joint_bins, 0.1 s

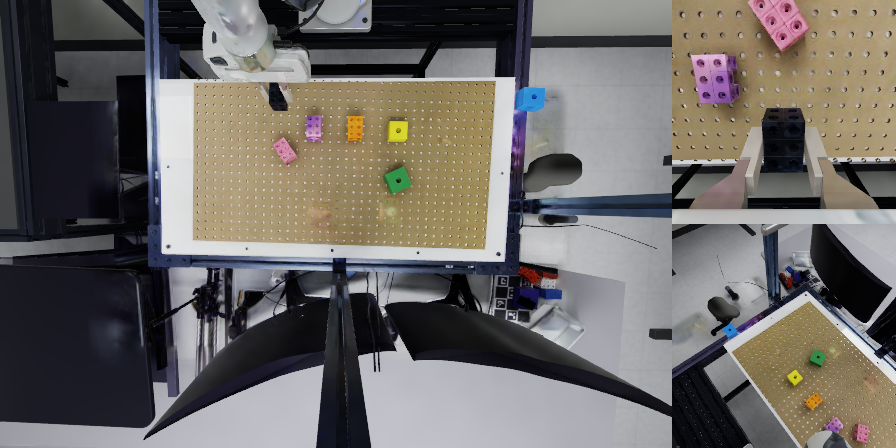R joints -3 -11 -26 -165 -9 156 27, 319 -148 87, 2 2 -100, -3 -100 -2, 39. Camera 624 13 694, 6 -1 -100, 0 100 -1

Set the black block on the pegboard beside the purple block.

129 137 129 129 139 134 119 108
